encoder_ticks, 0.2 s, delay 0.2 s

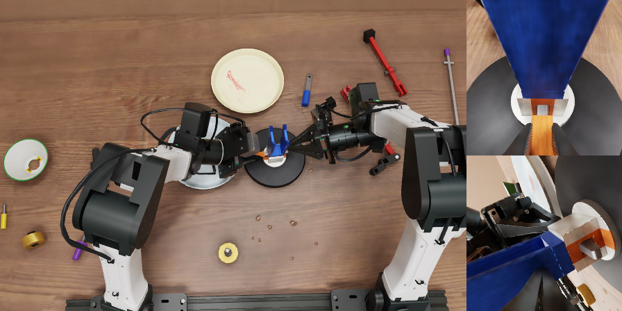R joints 1 121 68 -41 -71 18, 340 -83 80, -5 94 -33, -36 -33 -87, 0. L joints -20 117 51 14 52 46, 334 -9 40, 9 -87 -48, -100 -10 0, 14. Camera 36 40 917, 32 1 -95, -2 -100 -1
2063,3428,2819,1584,1246,2249,0,1823,3383,2629,2202,2644,2576,14

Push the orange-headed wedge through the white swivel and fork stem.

2065,3420,2813,1599,1237,2254,0,1828,3384,2630,2201,2648,2576,0
